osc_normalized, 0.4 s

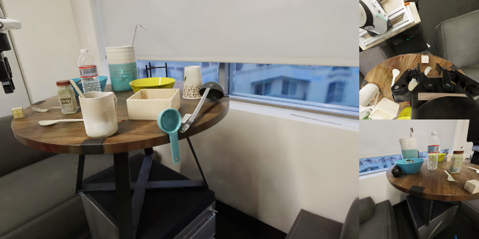R 312 227 95, 1 -1 -100, 39 92 0, 56. Camera 62 -610 226, 76 55 -36, 57 -82 -5

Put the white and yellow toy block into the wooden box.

[-0.017, -0.027, -0.210, 0.000, 0.000, 0.000, -0.26]
